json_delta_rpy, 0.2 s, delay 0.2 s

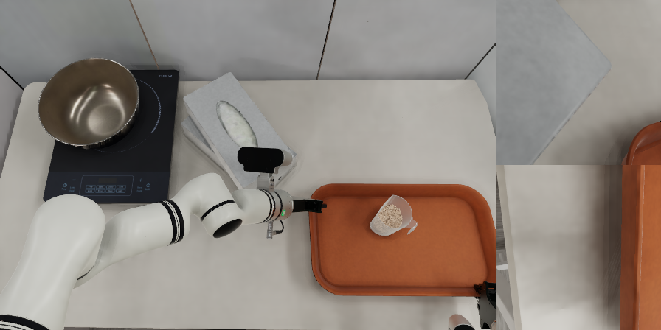R 208 -431 53, 49 -20 -85, 87 0 50, 8. L 388 -116 55, 25 -56 -79, -29 -82 49, 11. Camera 158 -1 858, 37 3 -93, 1 -100 -3

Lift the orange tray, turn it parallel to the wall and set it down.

{"right": {"position": {"x": -0.3, "y": 0.3, "z": -8.1}, "grip": 0.00}, "left": {"position": {"x": -0.1, "y": 0.4, "z": -7.8}, "grip": 0.00}}
